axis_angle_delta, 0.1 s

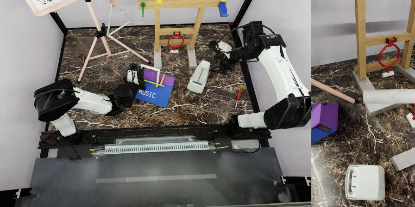R 272 -284 225, 26 58 -77, 91 -41 0, 74. L 277 51 192, 93 -37 1, -37 -93 0, 11. Camera -189 -3 878, 38 -1 -92, -4 -100 -1

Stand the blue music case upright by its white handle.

right position: 0.0 0.0 0.0; rotation: 0.58 -0.79 0.17 0.1; gripper: 7.5
left position: -1.5 1.1 0.0; rotation: -0.07 -0.76 0.65 0.4; gripper: 0.0
